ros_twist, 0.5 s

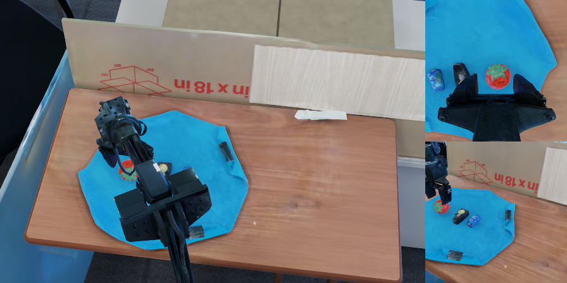R 294 169 59, -1 -1 -100, 7 100 -1, 47. Camera -196 -40 965, 52 6 -85, 12 -99 0

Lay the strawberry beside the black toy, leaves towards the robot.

twist: {linear: {x: 0.003, y: 0.002, z: 0.049}, angular: {x: 0.00, y: 0.00, z: 0.00}}
gripper: {position: 0.048}
